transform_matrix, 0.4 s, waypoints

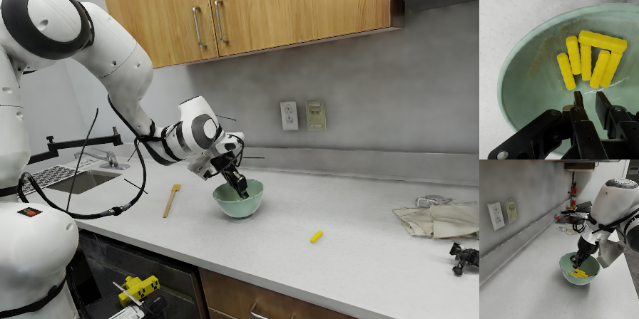R 559 189 68, 31 -8 -95, 12 99 -5, 19. Camera 107 -544 473, 51 80 -31, 81 -57 -15
matrix: -0.944 0.119 0.306 0.559 0.098 0.992 -0.083 0.189 -0.314 -0.049 -0.948 0.068; gripper: 0.019

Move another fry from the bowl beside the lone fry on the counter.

matrix: -0.862 0.127 0.491 0.566 -0.009 0.964 -0.266 0.178 -0.507 -0.233 -0.830 0.061
